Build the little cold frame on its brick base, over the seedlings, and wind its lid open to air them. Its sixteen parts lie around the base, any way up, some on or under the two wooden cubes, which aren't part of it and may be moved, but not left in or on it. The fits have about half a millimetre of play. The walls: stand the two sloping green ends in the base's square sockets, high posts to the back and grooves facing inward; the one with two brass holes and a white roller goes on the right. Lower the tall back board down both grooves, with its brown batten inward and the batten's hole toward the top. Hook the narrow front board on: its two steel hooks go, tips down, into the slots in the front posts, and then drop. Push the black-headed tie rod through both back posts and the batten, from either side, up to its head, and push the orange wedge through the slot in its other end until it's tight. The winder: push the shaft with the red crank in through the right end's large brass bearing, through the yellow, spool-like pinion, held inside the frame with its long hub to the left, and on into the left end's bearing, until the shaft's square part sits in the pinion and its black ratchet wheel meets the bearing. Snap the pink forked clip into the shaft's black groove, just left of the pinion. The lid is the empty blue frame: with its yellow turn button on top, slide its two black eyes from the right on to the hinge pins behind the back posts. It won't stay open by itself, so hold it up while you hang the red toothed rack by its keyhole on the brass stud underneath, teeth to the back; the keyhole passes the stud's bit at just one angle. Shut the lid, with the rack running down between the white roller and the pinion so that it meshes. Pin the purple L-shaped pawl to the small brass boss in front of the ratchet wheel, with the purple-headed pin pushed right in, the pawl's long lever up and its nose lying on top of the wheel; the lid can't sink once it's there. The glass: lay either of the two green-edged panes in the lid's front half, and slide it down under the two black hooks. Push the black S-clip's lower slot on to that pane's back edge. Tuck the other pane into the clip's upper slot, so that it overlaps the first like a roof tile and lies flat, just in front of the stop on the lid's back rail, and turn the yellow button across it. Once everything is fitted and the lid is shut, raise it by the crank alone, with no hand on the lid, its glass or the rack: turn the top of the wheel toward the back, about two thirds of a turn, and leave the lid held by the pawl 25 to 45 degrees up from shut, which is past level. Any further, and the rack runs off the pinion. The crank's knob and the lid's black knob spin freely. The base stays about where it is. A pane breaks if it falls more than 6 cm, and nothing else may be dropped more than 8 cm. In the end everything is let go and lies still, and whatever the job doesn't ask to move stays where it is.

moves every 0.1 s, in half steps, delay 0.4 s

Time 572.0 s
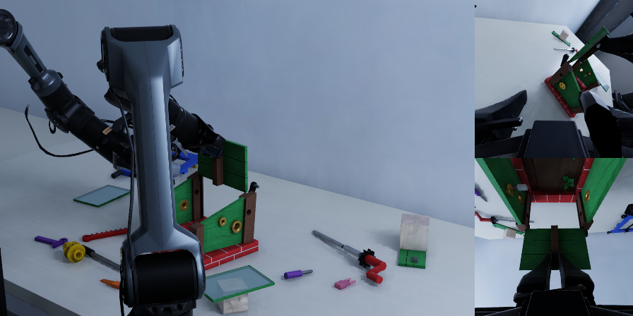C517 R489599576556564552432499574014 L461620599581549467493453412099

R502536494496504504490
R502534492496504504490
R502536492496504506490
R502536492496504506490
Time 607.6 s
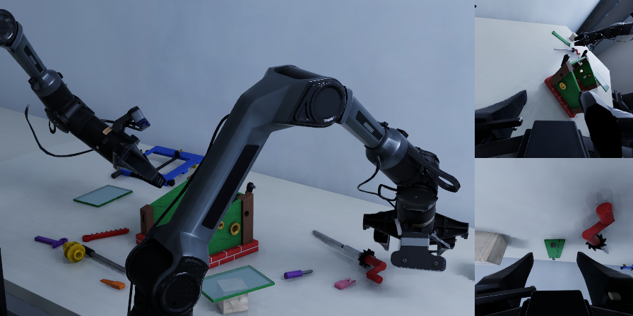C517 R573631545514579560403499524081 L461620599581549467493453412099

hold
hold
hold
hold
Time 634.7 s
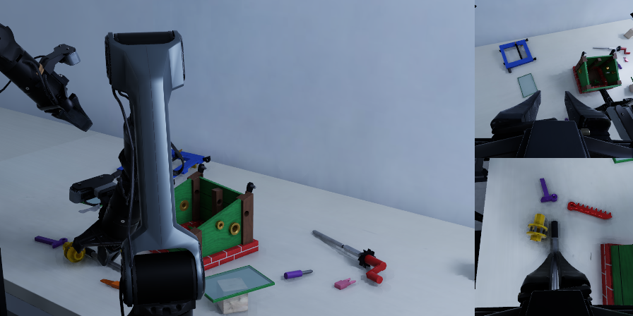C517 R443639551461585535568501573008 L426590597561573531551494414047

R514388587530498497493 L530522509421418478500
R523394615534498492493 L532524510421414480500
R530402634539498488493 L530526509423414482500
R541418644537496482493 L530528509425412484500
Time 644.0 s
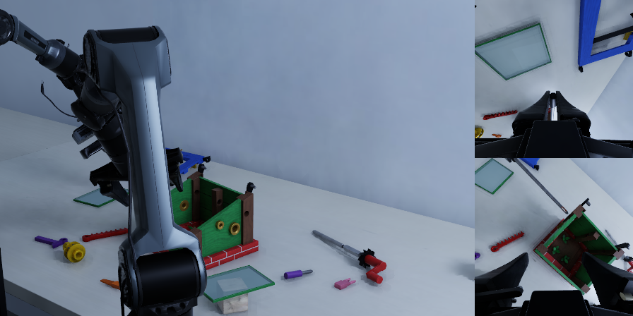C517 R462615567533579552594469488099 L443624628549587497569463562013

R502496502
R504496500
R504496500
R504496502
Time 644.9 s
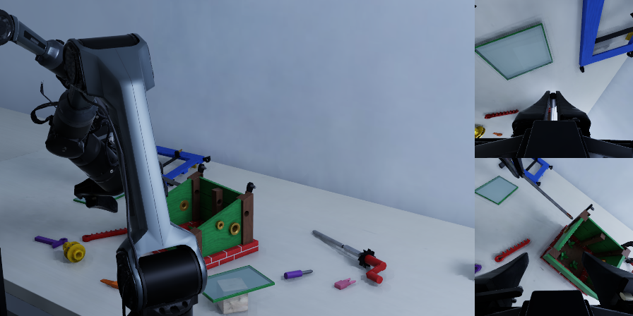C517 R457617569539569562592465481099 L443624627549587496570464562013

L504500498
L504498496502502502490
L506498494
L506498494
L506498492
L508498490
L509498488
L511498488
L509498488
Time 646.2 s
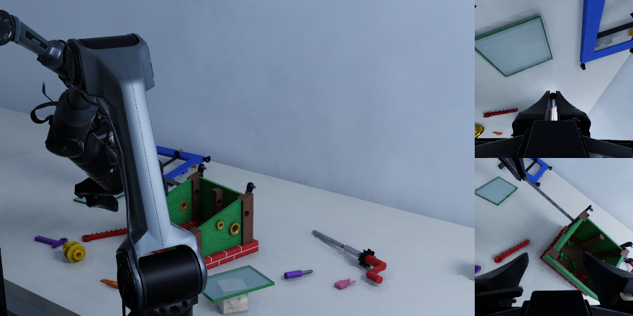C517 R457617569539568562592465481099 L445624626549587495570465562013

L500498496
L500498496
L500496496
L500496498
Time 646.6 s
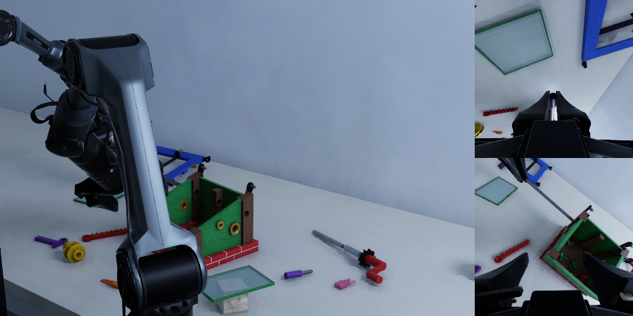C517 R457617569539568562592465481099 L445624625548587494570465562013

hold
hold
hold
L506500490
L515500483498500500490
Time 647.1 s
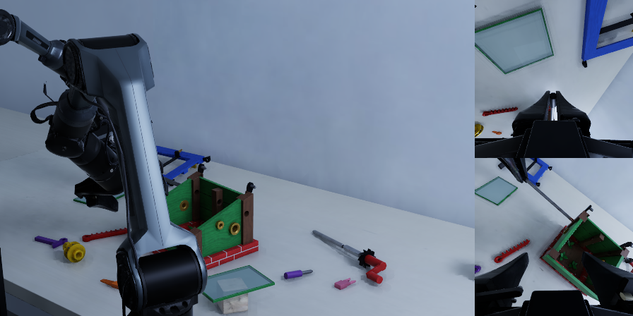C517 R457617569539568562592465481099 L445624624548588495570465562013

L521500475
L525500471
L525500471
L527500471
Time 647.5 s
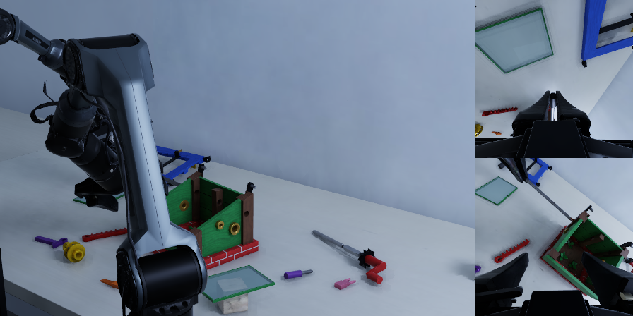C517 R457617569539568562592465481099 L446624624548588496570465562013

L525500471
L525500471
L525500471
L525500471
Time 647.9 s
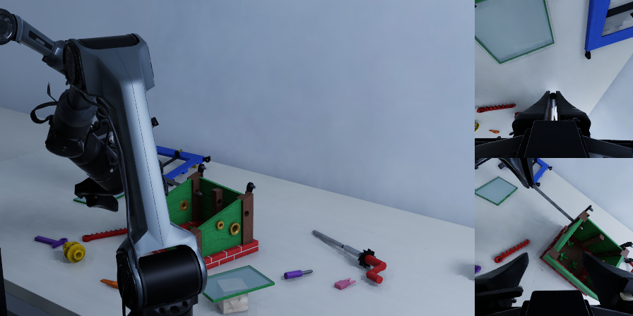C517 R457617569539568562592465481099 L450624619548588495570465562013

L525500473
L523500475
L515500483
L506500492
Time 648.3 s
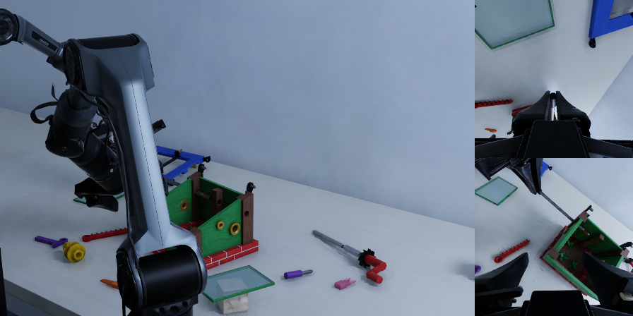C517 R457617569539568562592465481099 L454624614548588495570465562013

hold
hold
hold
L508500492
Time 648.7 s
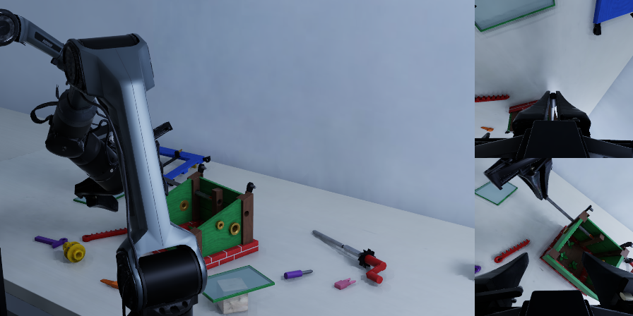C517 R457617569539568562592465481099 L458624611548588495570465562013

L517500483
L525500473
L528500467
L530500467
L530500467
L530500467
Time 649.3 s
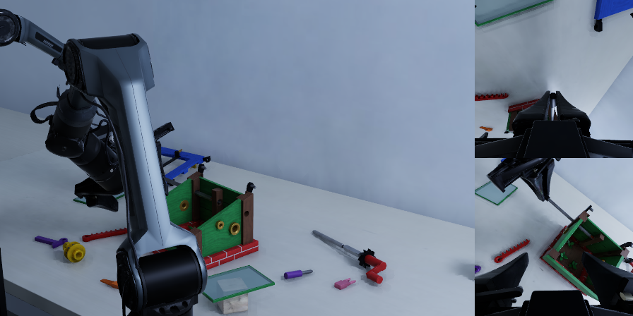C517 R457617569539568562592465481099 L458624610548588495570465562013

L532500467
L532500467
L531500469500500498490
L521500479
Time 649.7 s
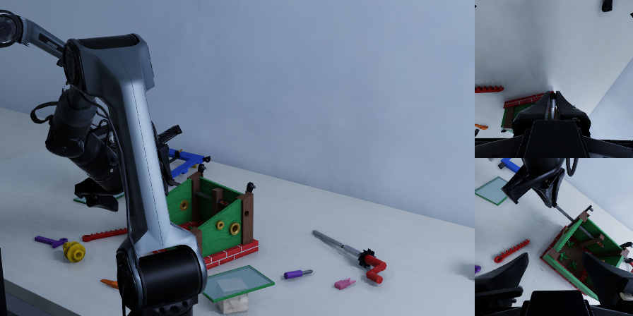C517 R457617569539568562592465481099 L463624604548588495570465563013

L513502489
L508502494
L506502496
L506502496
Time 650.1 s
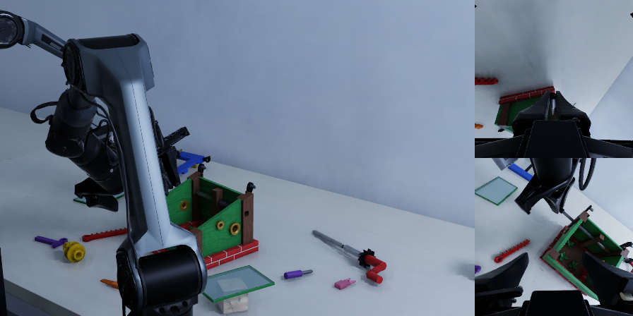C517 R457617569539568562592465481099 L468623599548588496570464562013

L506502496
L504502498
L504502498
hold
L506500494
L511500488
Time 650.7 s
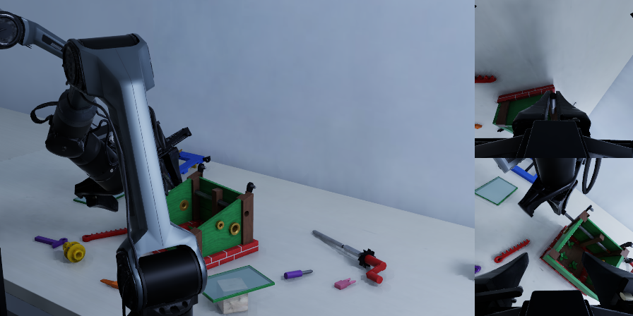C517 R457617569539568562592465481099 L468623598548588496570464562013

L515500483
L517500481
L517500481
L517498481
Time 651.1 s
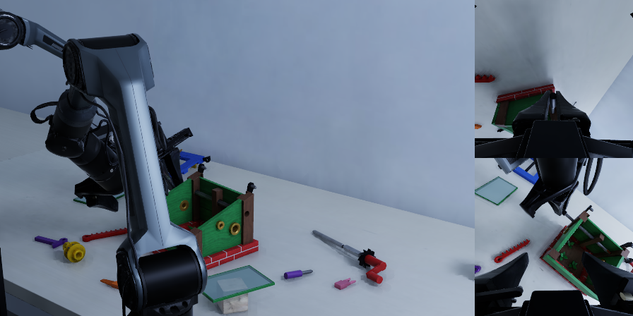C517 R457617569539568562592465481099 L469624598548588496570464562013

L517498483
L515498483500500500490
L509498488
L504498494
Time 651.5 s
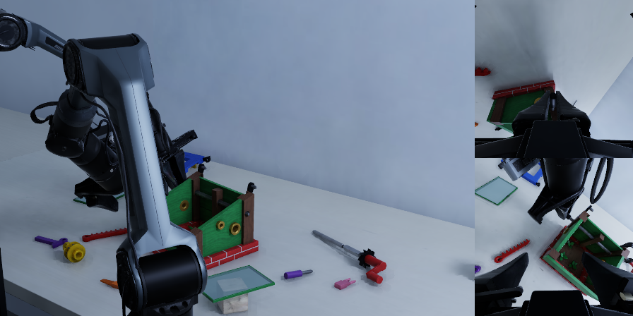C517 R457617569539568562592465481099 L472624595548587496570465562013

hold
hold
hold
hold
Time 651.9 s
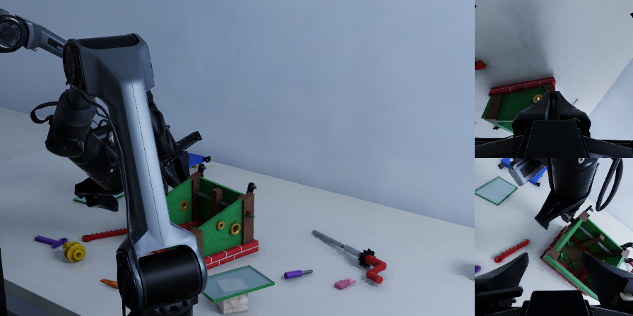C517 R457617569539568562592465481099 L474624592548588496570465562013

R514492495 L502500498500500500514
R526482491498502502500 L502500498500500500512
R559466477494506510500 L500498498500500500509
R586452462489508516500 L492498506
R611444441487510523500 L483490511
R622442428485508529500 L477478513
R622442414490506534500 L470458505
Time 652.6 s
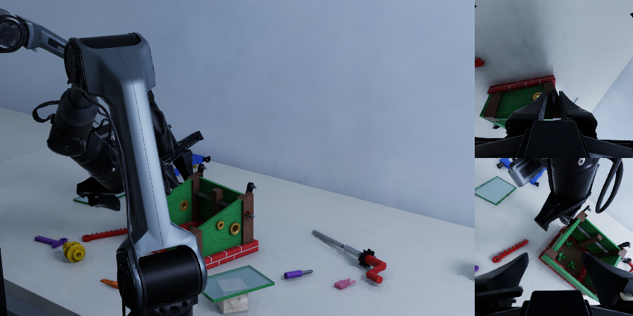C517 R460616569540568561591464480099 L475623591548587495570464562024

R619442406496502536500 L462446500500498500500
R609438401510500533500 L461442468496498498500
R603434399521498529500 L467442442492496494500
R588440408529498523500 L469458402486494493524
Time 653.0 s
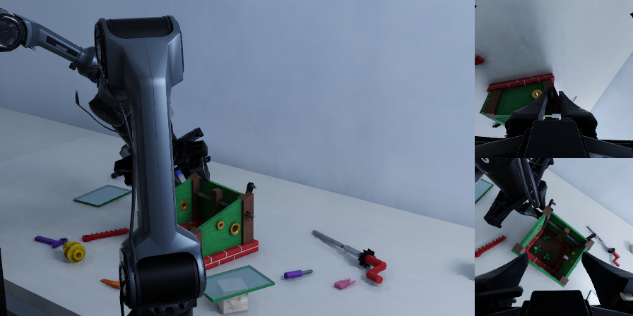C517 R476607561537575554593471477099 L475622591549587496570463562024

R578448418533500518500 L472472369482494493524
R553464442530500509500 L467496350478492495512
R538476464524502505500 L461512350476488499500
R521486485516502501500 L449532357474486505500
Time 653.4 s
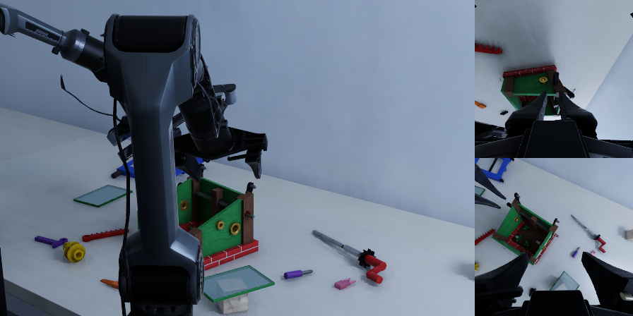C517 R500596542524580554596489473099 L470611586552585495568463563030

R512490497512502501500 L440544363474484509500
R504490502510502500500 L428562378477484515500
R504490504508504498500 L421576390481482521500
R504490504508504498500 L426584414487484525500
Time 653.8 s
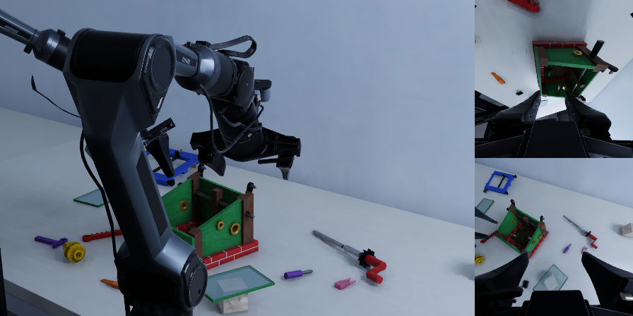C517 R509591531519575563596499473099 L464609560553584486566470569047

R504490504508504500500 L433584433491486526500
R504492502506502498500 L452572462495490522500
R502496502 L465564480497492518500
L480542495499494512500
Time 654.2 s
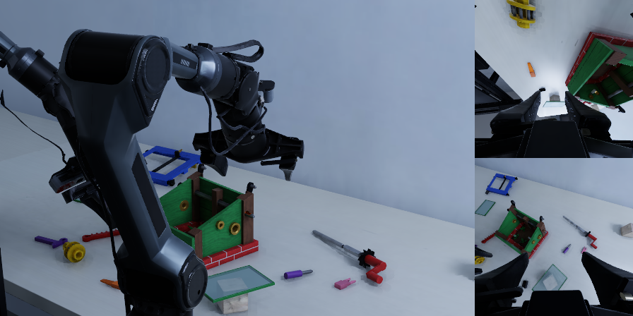C517 R509591531518574564596500473099 L453619538546586479563485576047

L488524503500496508500
L490516506
L492514508
L492512508
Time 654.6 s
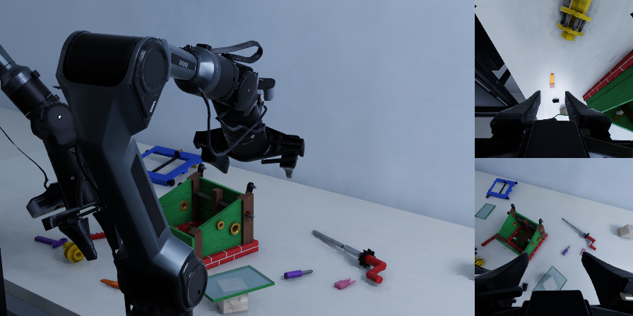C517 R510590531519573566596500472099 L446628531538590478561493579047

L492512508
L492510506
L494508504
L496504504
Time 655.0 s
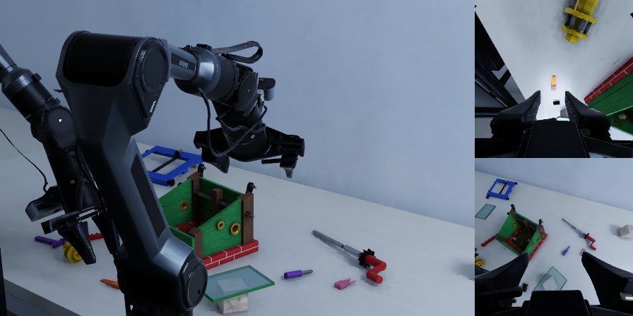C517 R510590531520572566596500472099 L445629530537590478560495580047

hold
hold
hold
hold
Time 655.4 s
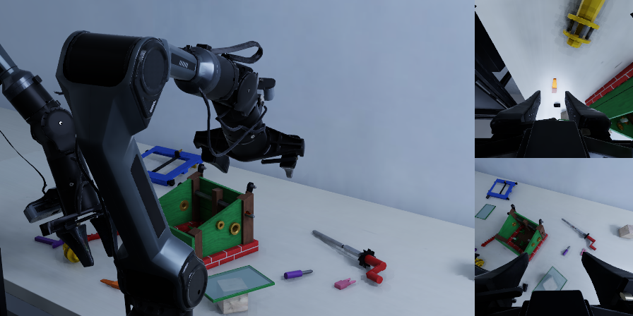C517 R510590531520572566596500472099 L444630530535591478560496580047

hold
L504508498
L506516496
L512530495
L518540491
L519538489
L519530487
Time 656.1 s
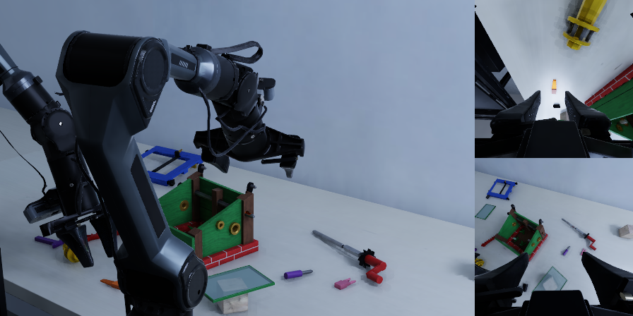C517 R510590531520572566596500472099 L444631531535591478560496580047

L517518489
L516510491
L514504493
L508504492
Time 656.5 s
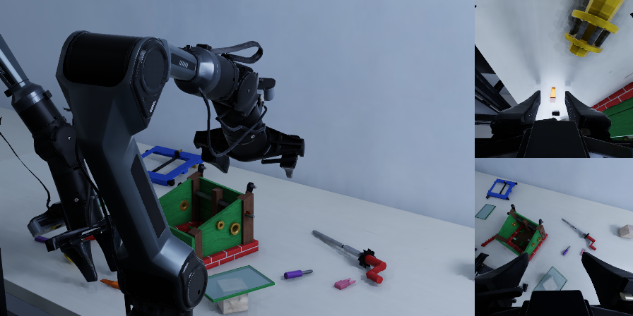C517 R510590531520572566596500472099 L445638530534592479559497581047

L504504494
L504504494
L504504494
L502504494
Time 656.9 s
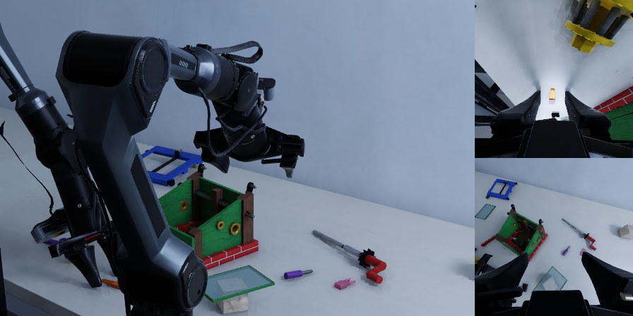C517 R510590531520572566596500472099 L447639530535591478559496581047

L502504496
L500504496
L498504496
L498504498502500502460
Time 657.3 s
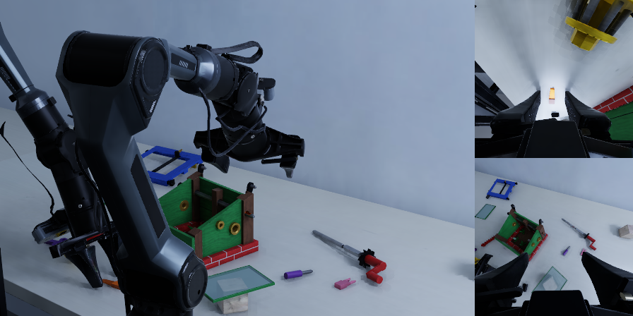C517 R510590531520572566596500472099 L448639529536591479559496581047

L498504498502500502460
L496504500502502502468
L494498500500502502488
L492498498500504502492
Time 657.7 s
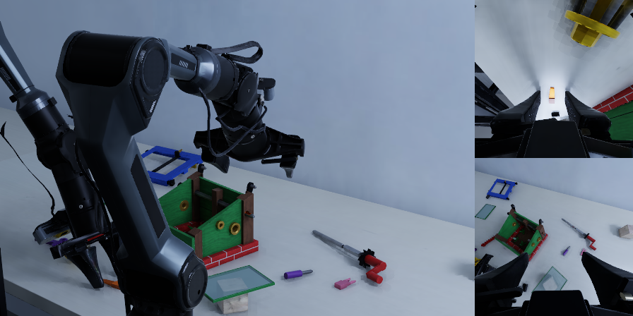C517 R510590531520572566596500472099 L448639529536591479559495580040

L492498498500502502492
L492498496498502502492
L492498496
L492498498
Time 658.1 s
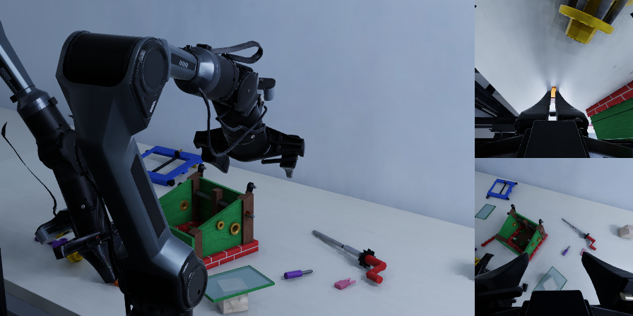C517 R510590531520572566596500472099 L449639530537591481558493581009

L492498498
L492500498
L492500498
L494500498
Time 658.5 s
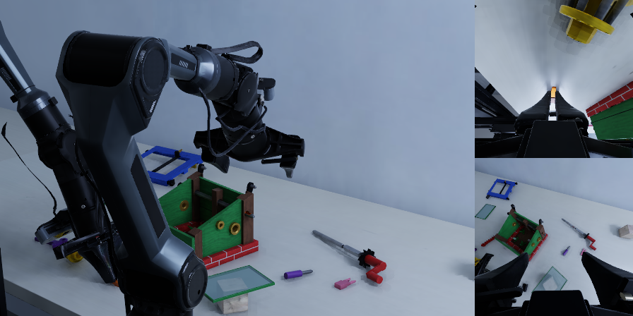C517 R510590531520572566596500472099 L449639530537591481558494581009

L494500498
L496500500
hold
hold
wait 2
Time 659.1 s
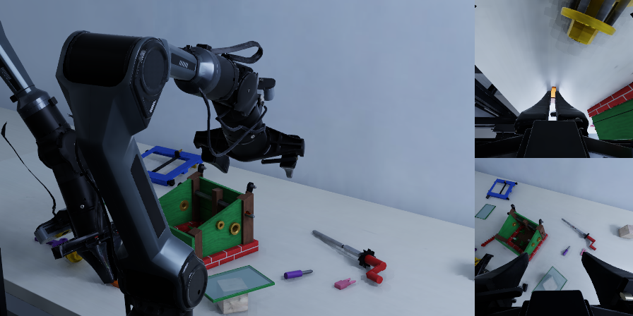C517 R510590531520572566596500472099 L449639529536591480559494580009

R484494507504500510460 L500492500
R469490517507500520460 L498486500
R438474537514500541460 L502470502
R413458552517500557477 L508454504
R387434567524498575490 L523428513500500492492
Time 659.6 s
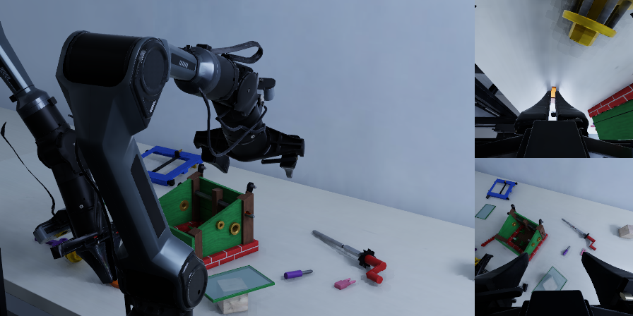C517 R510590531520572566596500472099 L448639529536591480559495580009

R372422574526494587500 L537410520499500486492
R377416570526492585500 L558390537493498476492
R385414563524490577500 L570378547489498469492
R414432544519490557500 L581366564488498459492
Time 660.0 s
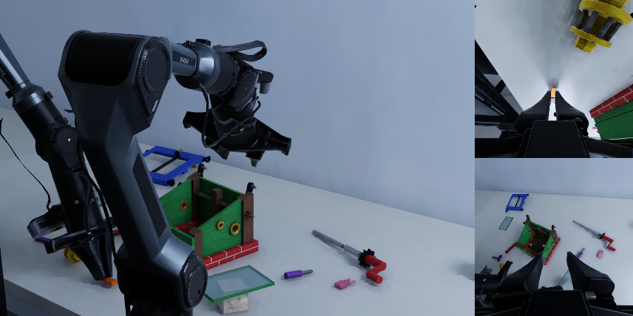C517 R501585537506568573593524471044 L445637529532592478560498580009

R436448531514490541500 L585356572488500453492
R461472516507492522500 L580350578490500447492
R476486509502494510500 L574346580493500446492
R484496505500494504500 L562342581499502444492
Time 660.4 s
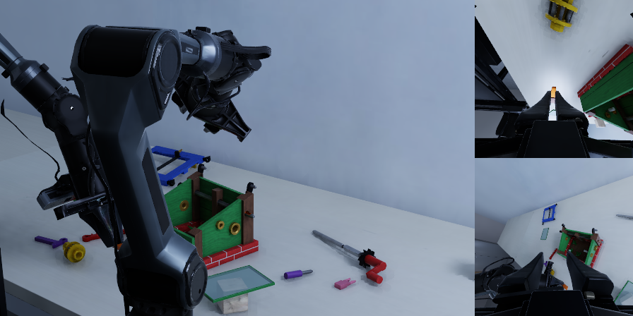C517 R484573548478552582573565479043 L451622535540588474559497581009

R488498503498494502500 L554338581501502442492
R490500504498494502500 L543348574505502446492
R490500504498494502500 L533360568506500450492
R490502502 L524388551508500460492
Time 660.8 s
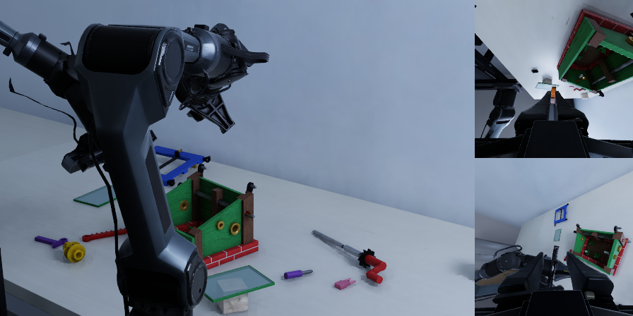C517 R479568550471545585565574483043 L462602547559574469557489581009

R492502500 L518412539508500468492
R496500500 L513438523507498478492
L511454515507498484492
L510464510505498488492
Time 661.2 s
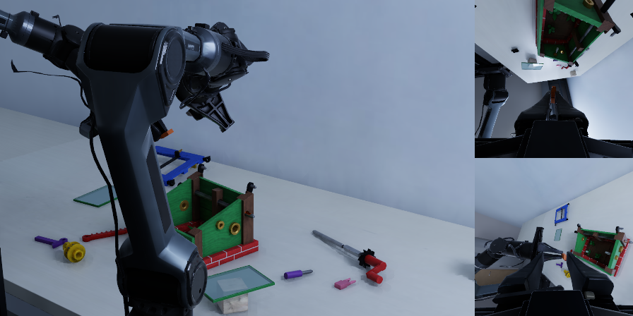C517 R479568551470545584565575484043 L468583558575557468553475581009

L510466508504498490492
L510468508504498490492
L510468508504498490492
L508474508504498492492
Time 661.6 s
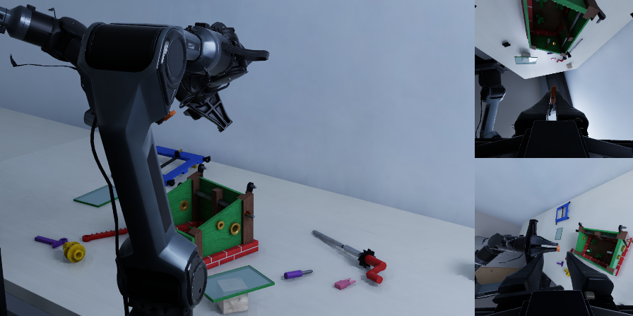C517 R478568551468545584564575484043 L468578561579552468552470580009

L506482506502498494492
L502492506
L502498504
hold
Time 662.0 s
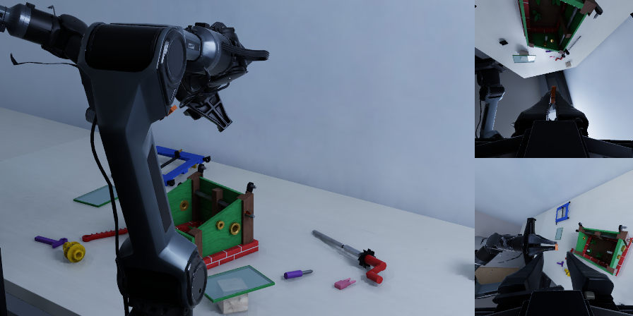C517 R478568551468545584564575484043 L469576561581550468551468580009

hold
hold
R496504508
R491508516500502500500
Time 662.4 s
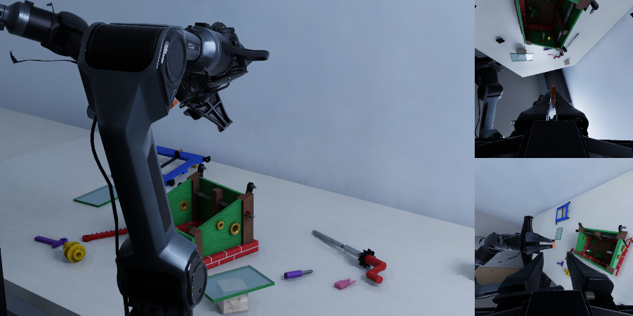C517 R478568551468545584564575484043 L470574561582549469550467580009

R487514529502504498500
R486516541504508498500
R490514542504508498500
R494512538504508498500
R499508528504506498500
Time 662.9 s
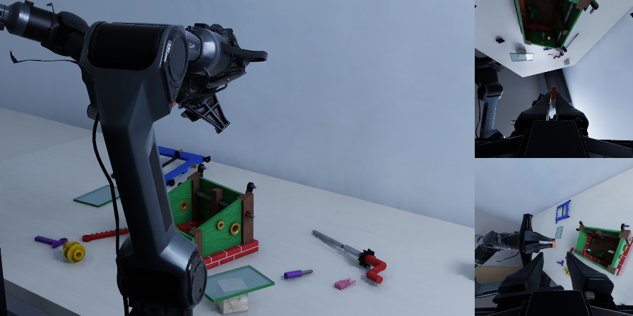C517 R476569552467546583565575484043 L470574561582549469550467580009

R501502522
R503498514
R504496508
R504496504
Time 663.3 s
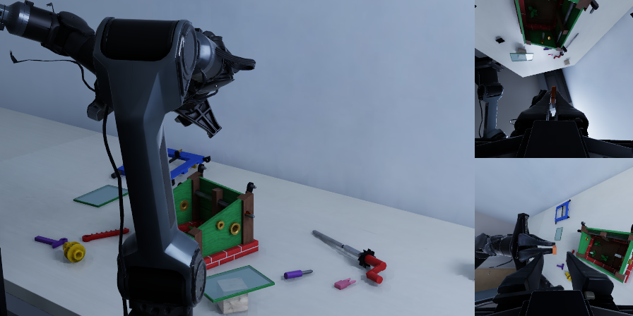C517 R474573557469546583565574483043 L470574561582549469550467580009

R506496504
R506496504
R506496504
R504496502
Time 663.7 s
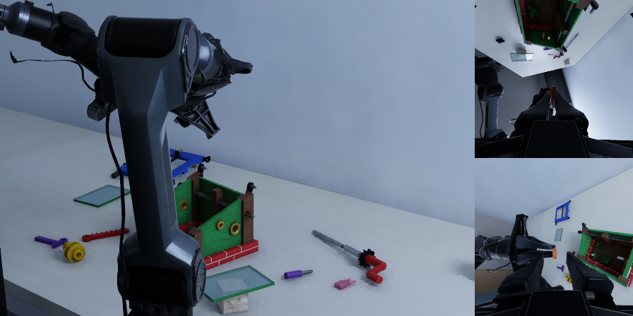C517 R473573559470545584565574483043 L470574561582549469550467580009

hold
hold
hold
R500500500500500500460
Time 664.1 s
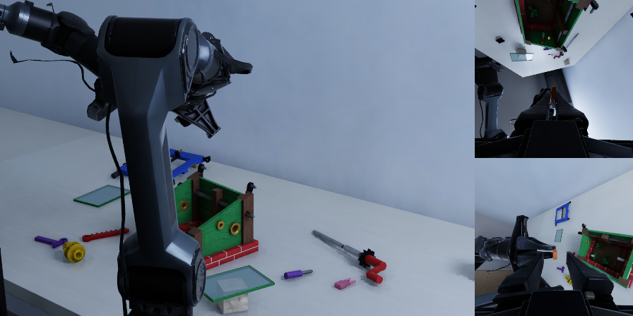C517 R474573559471545584565574483043 L470574561582549469550467580009

R500500500500500500460
R500500500500500500472
R500500500500500500493
R500500500500500500495
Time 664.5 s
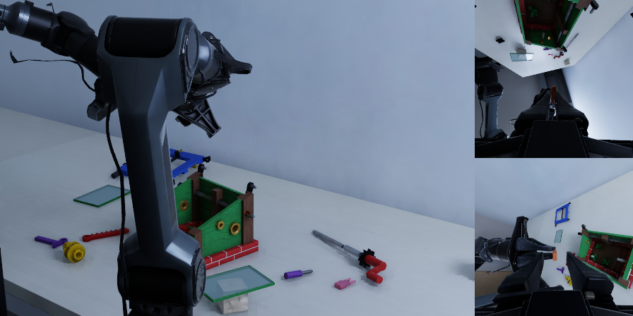C517 R474573560471545585565574483036 L470574561582549469550467580009

R500500500500500500495
R500500500500500500495 L500500500500500502514
L500500500500500502512
L498500500500500502509
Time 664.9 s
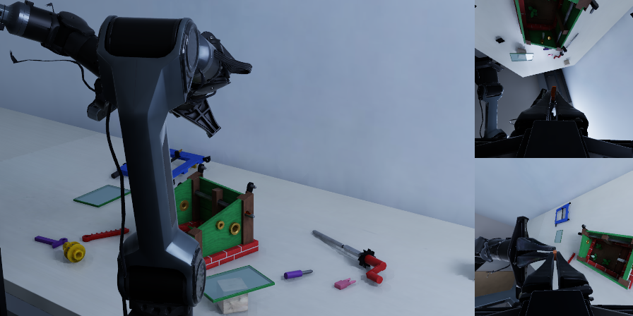C517 R474573560471545585565574483006 L470574561582549469550467580009

L496500502
L486494507
L478488509
L465480516506500498500
L457476518510502500500
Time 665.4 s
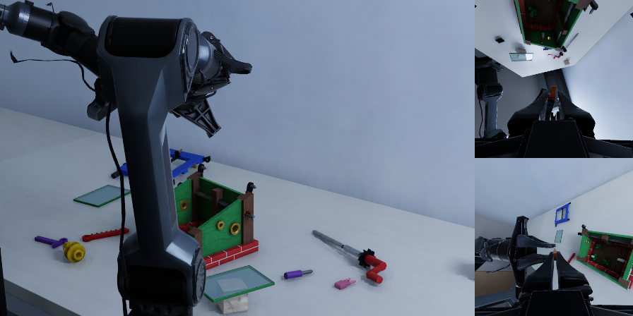C517 R474573560471545585565574483006 L470574562582549469550467580020

R504502500500498496495 L463494526528504501500
R506502500500496490495 L470512535544506504500
R516512501501486472495 L488542543568510507540
R522520501502478456495 L500564550588514508540
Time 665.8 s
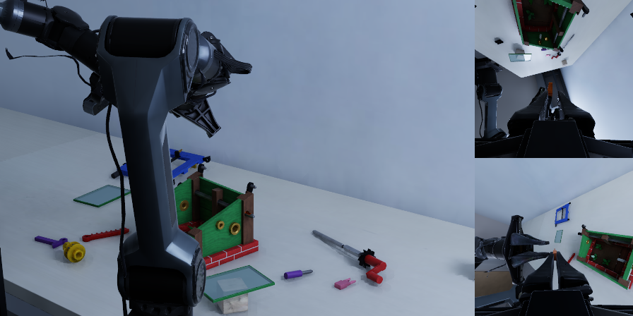C517 R474573560471545585565574483006 L467571564583548472548464580020

R536540502499466434495 L511576557602520509540
R544554498498458420495 L517586553608524511540
R554566495492450412495 L528586545608528509532
R561574491488444407495 L536586538608532507515
